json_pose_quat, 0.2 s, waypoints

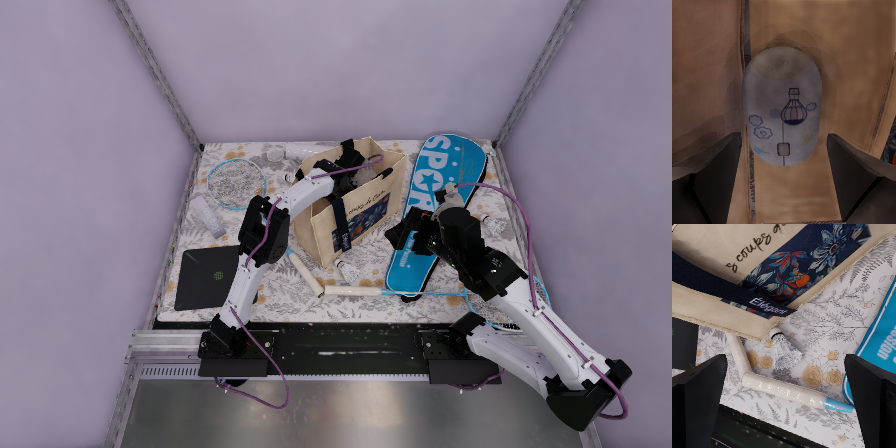R 223 -142 251, 77 43 -48, 15 -84 -52, 83. L 411 0 60, 24 -28 -93, -75 -66 0, 60. Camera -174 3 976, 51 3 -86, 1 -100 -3
{"right": {"position": [0.223, -0.142, 0.251], "rotation": [0.274, -0.858, 0.052, -0.430], "gripper": 0.083}, "left": {"position": [0.411, 0.000, 0.060], "rotation": [0.079, 0.896, -0.402, 0.171], "gripper": 0.060}}

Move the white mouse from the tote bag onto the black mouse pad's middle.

{"left": {"position": [0.412, 0.000, 0.058], "rotation": [0.076, 0.898, -0.400, 0.164]}}
